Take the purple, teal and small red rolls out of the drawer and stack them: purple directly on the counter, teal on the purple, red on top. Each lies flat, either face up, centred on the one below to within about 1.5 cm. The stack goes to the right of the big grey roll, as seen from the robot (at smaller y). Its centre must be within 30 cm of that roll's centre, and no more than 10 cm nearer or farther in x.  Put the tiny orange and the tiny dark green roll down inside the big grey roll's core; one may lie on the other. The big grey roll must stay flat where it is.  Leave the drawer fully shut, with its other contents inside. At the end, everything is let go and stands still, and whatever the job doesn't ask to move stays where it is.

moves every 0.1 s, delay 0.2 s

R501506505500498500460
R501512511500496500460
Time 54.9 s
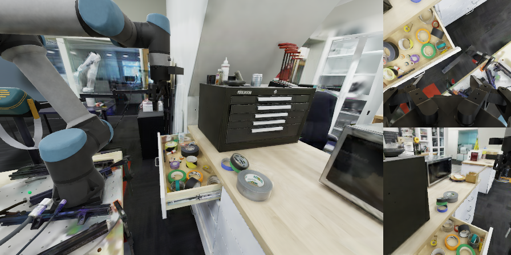C521 R472533382497600501474500404085

R503527525500492500461
R504539536500488500476
R505551545500485500492
R504554548500484500500
R504555549500484500500
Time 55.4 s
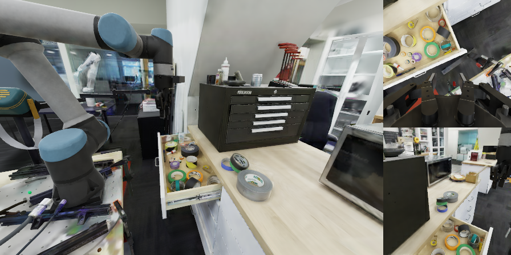C521 R474542392498600501484500401043

R504555549500483500500
R504555549500483501500
R504556549500483501500
R503555549499484500500
R503555549499483500500
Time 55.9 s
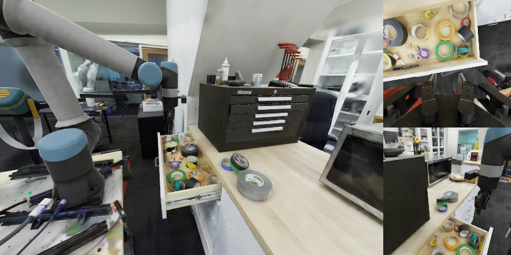C521 R477566414499600501510501401043

R503555549499483500500
R505555549500483501500
R505555549500484500500
R505554549500483500500
R504556547500483500500
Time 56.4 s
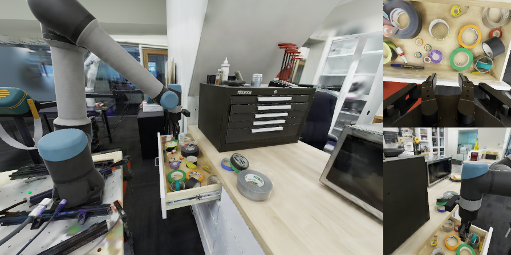C521 R480590436499600500535500406043

R504557545500483500500
R503562538500485500500
R502565533500487500500
R500567521500493500500
R500565515499497500500
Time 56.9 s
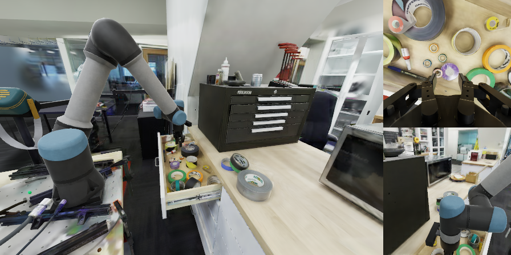C521 R483616456500600500557500418043

R499549505
R498534503
R497515499
R498508499
R498502499
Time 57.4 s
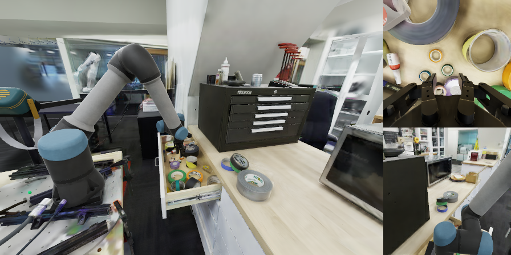C521 R483638461500600500561500421043

R498502499
R498502499
R499502499
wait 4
R499509499
R500518498
R500524498
R501523499
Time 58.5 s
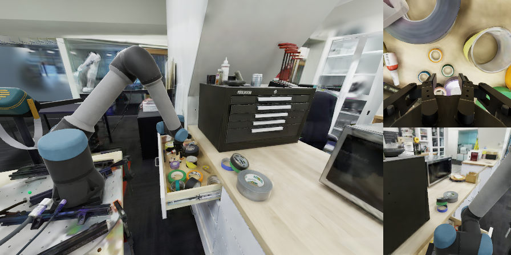C521 R483640461500600500561500421043

R501519500
R501515500
R501508501
R501503501
R502499501
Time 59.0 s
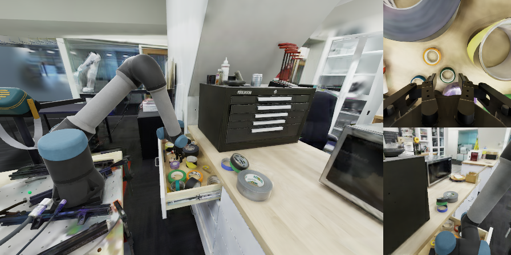C521 R482650461500600499561500421043

hold
hold
R501499501501500500460
R501499500501500500460
R501499500500500500460
R500500500500500500471
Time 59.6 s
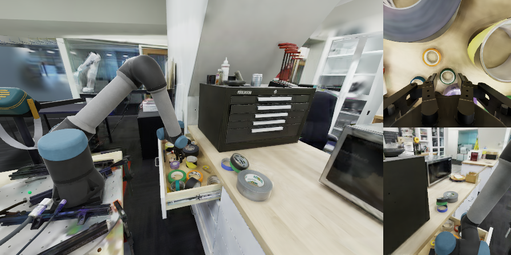C521 R483650461500600500561500421029

R500500500500500500471
R500500500501500500471
R500491500
R500482500
R500460500
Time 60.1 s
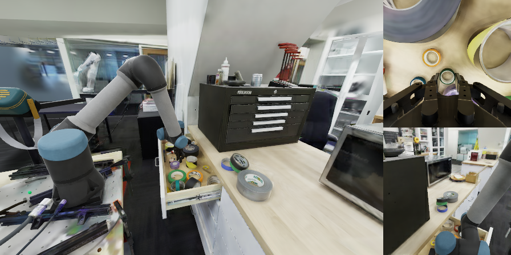C521 R483650461500600500561500421029

R500444500
R504430494
R507429489
R518438473
R526448462
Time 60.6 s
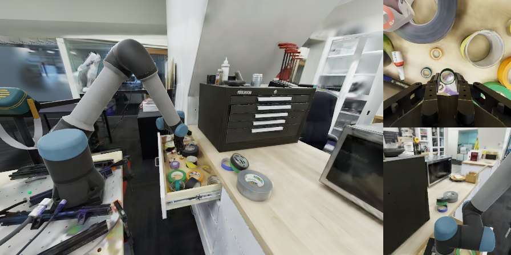C521 R484625459500600500561500421029

R535463447
R538471443
R540478439
R541479439
R540479439
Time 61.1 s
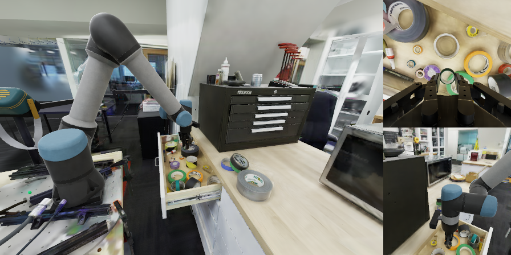C521 R497609440500600500561500421029

R540479440
R540479440
R542480440
R544481441
R546482442
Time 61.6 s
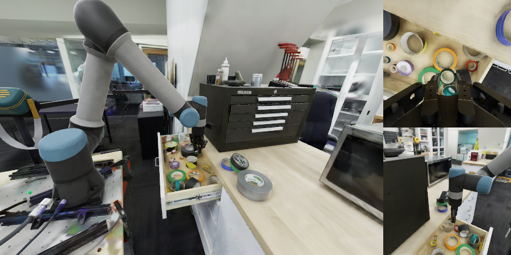C521 R515600412500600500561500421029

R549485444
R551487445
R553491448
R555493449
R559498452
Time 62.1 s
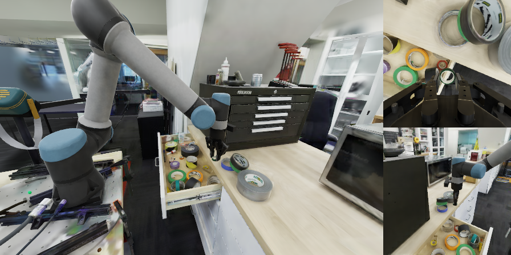C521 R536593387500600500561500421029

R561501454
R560506461
R559508465
R545509476
R531507484
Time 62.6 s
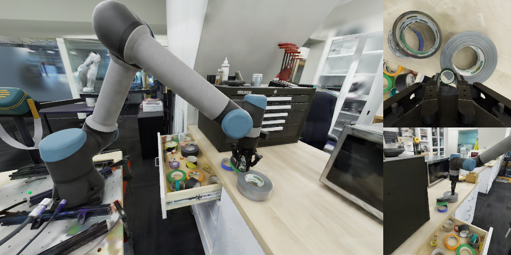C521 R566592364500600500561500421029

R513505494
R505503498
R500502500
hold
hold
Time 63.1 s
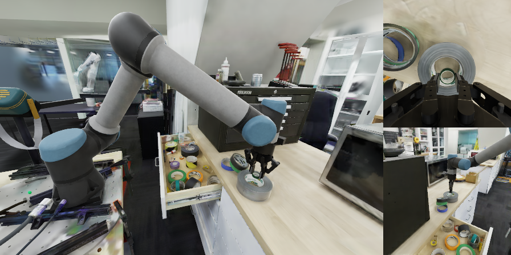C521 R573594360500600500561500421029

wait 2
R500508500
R499515501
R499522501
R499523501
R500520501
R499516501
R499509501
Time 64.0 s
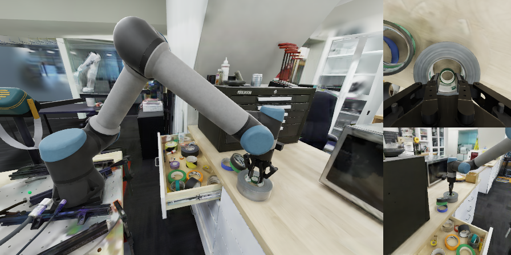C521 R573601361500600500561500421029

R499505501
hold
hold
hold
R500500500499500500514
hold
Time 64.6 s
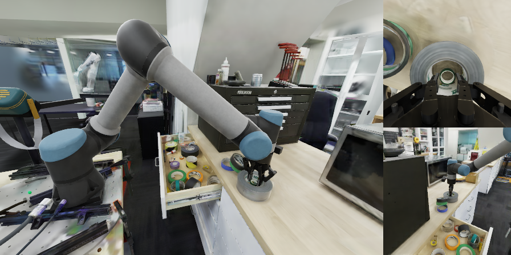C521 R573604361500600500561501421029

hold
R500500500500500500496
R500500500500500500494
R500500500500500500494
hold
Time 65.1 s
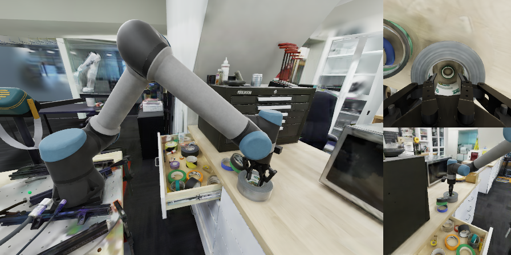C521 R573604361500600500561500421036

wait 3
R500491500
R500482500
R499465501
R498454501
R485460507500501500512
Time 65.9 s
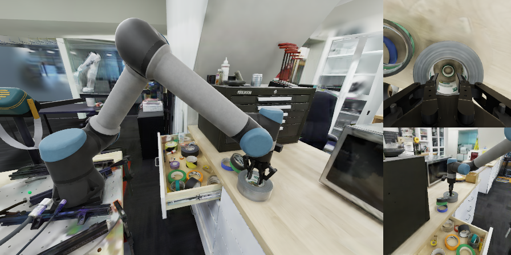C521 R573600361499600500561500421033

R472473512500502499512
R451488521500503499511
R440491526500503499500
R435498537500504500500
R438501544500504500500
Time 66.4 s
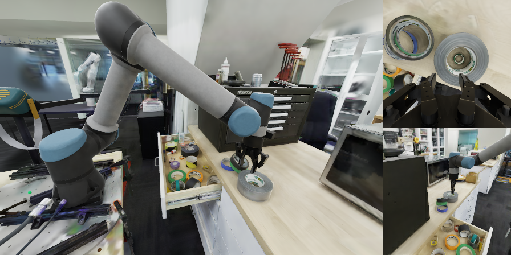C521 R558589367499600500559500419045

R445507553500503499500
R449509556500502499500
R454512560500502499500
R456513561
R459514564500502499500
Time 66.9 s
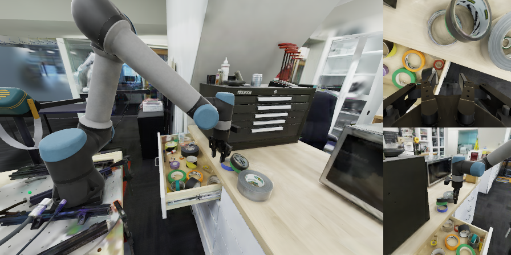C521 R535593387499600500555500417045

R461515564
R462516565500502500500
R463518565500502500500
R463519566
R464519566500502500500
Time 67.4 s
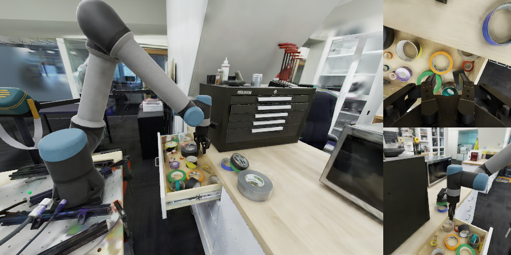C521 R517600416500600500553500415045

R464519566
R464518566500502500500
R464519567
R465519566500502499500
R468529562500502499500
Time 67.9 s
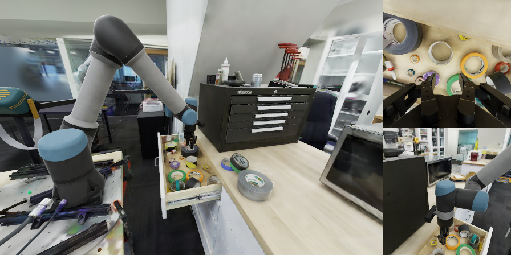C521 R500609446499600500550500414045

R470538556
R478553541
R485560529
R494550513
R498535507
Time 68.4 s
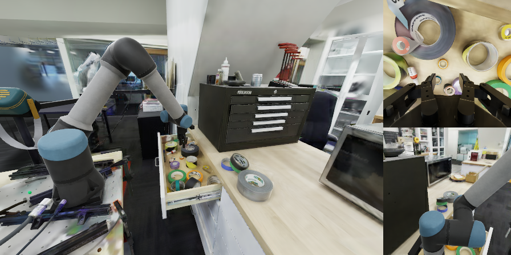C521 R487629471500600499549500413045

R500514501
R501506501
hold
hold
hold
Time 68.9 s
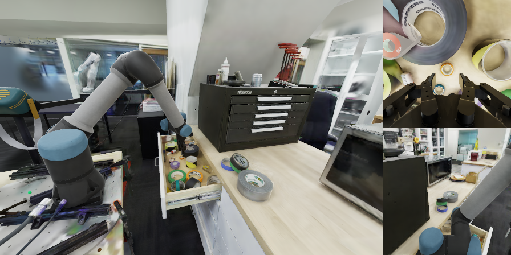C521 R486638473500600499549500413045

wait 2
R500508501501501500500
R500518501
R500526500
R500527499
R500522499
R500518499
R501509499
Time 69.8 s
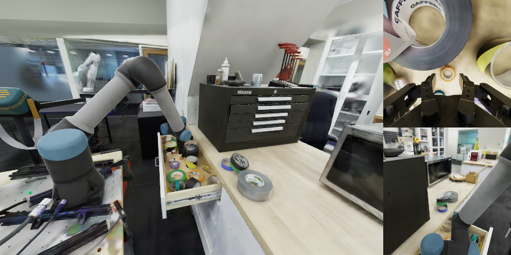C521 R486646473500600500548500412045

R501505500
hold
hold
hold
hold
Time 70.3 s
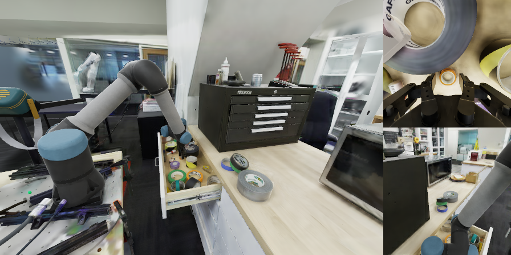C521 R486649473500600500548500412045

R500501499500500500460
R500500499500500500460
R500500499500500500460
R499500499499500501469
R499500499499500500469
R500500499500500500469
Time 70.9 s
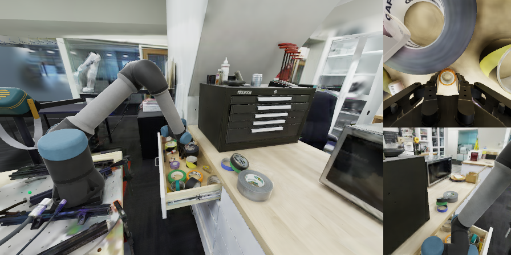C521 R486650473500600500548500412032

hold
R500492500
R499484500
R499461500
R500445500
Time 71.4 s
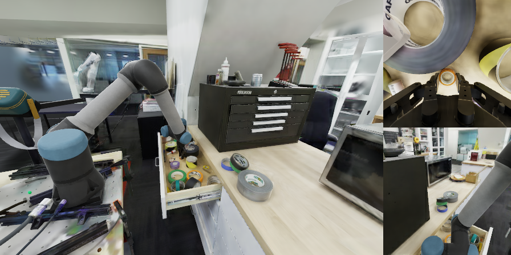C521 R486648473500600500548500412032

R503431496
R506429491
R514436476
R521445464
R529462449
